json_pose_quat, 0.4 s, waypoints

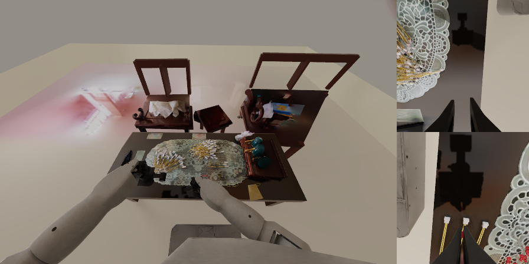R 356 57 36, 2 -1 -100, 99 16 2, 3. L 377 337 174, -1 0 -100, -100 2 1, 17. Base. Camera 158 59 914, 63 0 -78, 1 -100 0
{"right": {"position": [0.356, 0.057, 0.036], "rotation": [0.010, 0.647, 0.763, 0.003], "gripper": 0.003}, "left": {"position": [0.377, 0.337, 0.174], "rotation": [0.002, 0.699, -0.715, -0.003], "gripper": 0.017}, "base": [0.000, 0.000, 0.000]}

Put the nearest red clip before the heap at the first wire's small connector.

{"right": {"position": [0.346, 0.061, 0.025], "rotation": [0.006, 0.648, 0.762, -0.003], "gripper": 0.000}, "left": {"gripper": 0.018}}
